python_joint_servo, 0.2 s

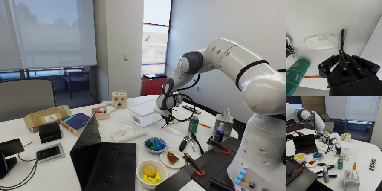R joints -11 67 -11 -85 -1 157 67, 644 -256 24, 4 -18 -98, 99 14 1, 9. Camera -89 580 656, 74 -58 -35, -60 -80 4
arm.servo_j([-0.188, 1.170, -0.184, -1.483, -0.023, 2.742, 1.174])
arm.gripper.move(0.009)

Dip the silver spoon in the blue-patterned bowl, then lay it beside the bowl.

arm.servo_j([-0.219, 0.996, -0.141, -1.639, 0.013, 2.710, 1.143])
arm.gripper.move(0.000)
